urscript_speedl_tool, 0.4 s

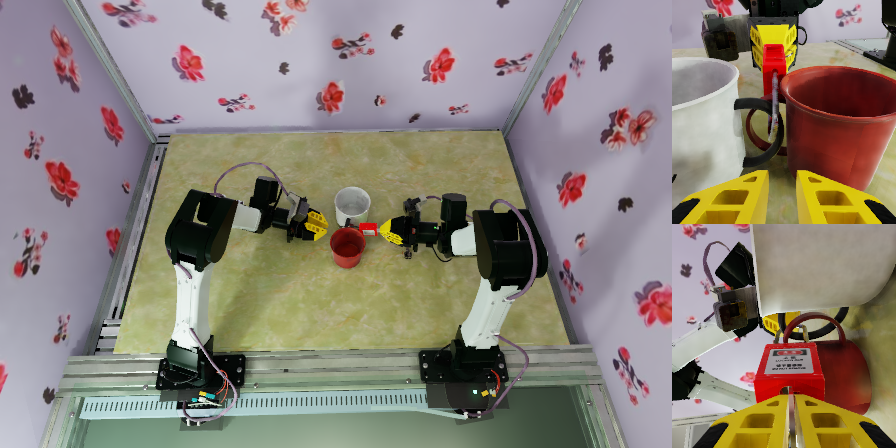R 122 869 490, -98 14 15, 14 99 -4, 3. L -38 891 510, 98 10 -20, -20 0 -98, 14. Camera 947, 0 86 51, 100 0 0

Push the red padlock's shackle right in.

speedl(in_tool([0.015, 0.001, -0.002, 0.00, 0.00, 0.01]), a=5) # right
rq_move(255) # right
speedl(in_tool([-0.005, 0.010, 0.042, 0.06, 0.06, -0.11]), a=5) # left
rq_move(215) # left
